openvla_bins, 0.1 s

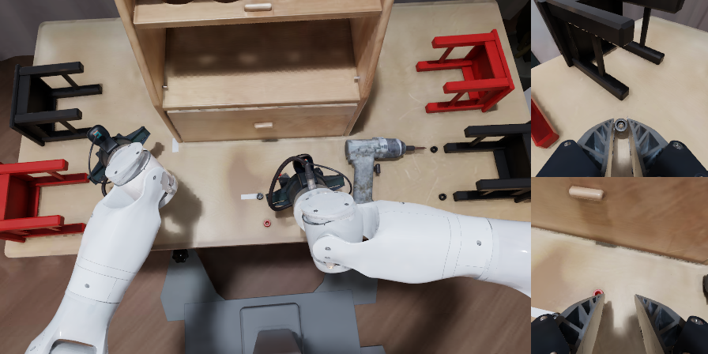R 62 -7 762, -16 -34 93, 96 -27 7, 33. L -342 -68 791, -56 -29 78, 67 -71 21, 14. Camera 771, -1 -29 -96

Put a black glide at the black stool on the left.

123 129 129 128 128 128 95 127 125 130 128 127 125 0
